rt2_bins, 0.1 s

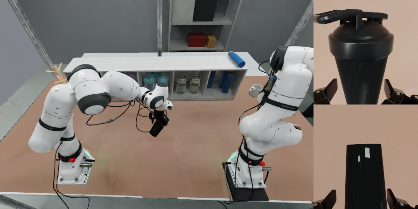R 354 -872 58, -10 -33 -94, 1 -95 33, 89. L 257 15 53, -14 7 -99, -49 -87 0, 85. Camera -441 -3 967, 71 2 -70, 2 -100 -1

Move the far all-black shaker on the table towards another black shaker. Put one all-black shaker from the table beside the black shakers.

0 128 127 126 128 128 128 1 127 128 126 128 128 128 11
